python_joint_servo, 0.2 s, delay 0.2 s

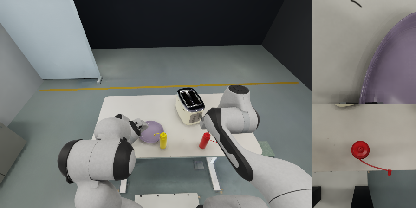R joints 0 -43 1 -143 -1 101 46, 328 -246 313, 1 -3 -100, 0 -100 3, 78. L joints -15 2 10 -149 -46 155 52, 458 203 41, 16 -32 -93, 46 -81 36, 6. Camera -83 61 961, 68 2 -74, 0 -100 -2
right.servo_j([0.004, -0.752, 0.013, -2.500, -0.020, 1.757, 0.805])
right.gripper.move(0.078)
left.servo_j([-0.269, 0.028, 0.174, -2.592, -0.803, 2.699, 0.903])
left.gripper.move(0.006)

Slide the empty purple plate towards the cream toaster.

left.servo_j([-0.300, 0.117, 0.140, -2.513, -0.845, 2.736, 0.866])
left.gripper.move(0.000)
